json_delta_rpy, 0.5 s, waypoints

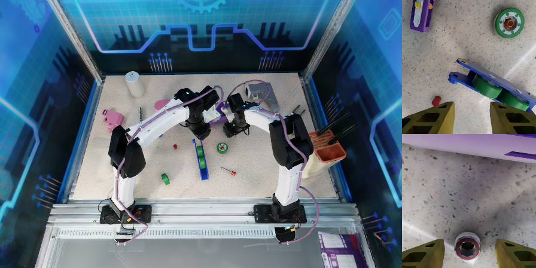R 377 -143 24, 23 13 -96, 50 -87 0, 41. L 293 7 157, 10 -11 -99, -77 -64 -1, 30. Camera -164 -8 951, 49 1 -87, 0 -100 -2

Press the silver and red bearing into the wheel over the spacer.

{"right": {"position": {"x": -4.4, "y": -1.2, "z": -9.1}, "rotation": {"roll": -0.1, "pitch": 0.1, "yaw": 0.2}}}
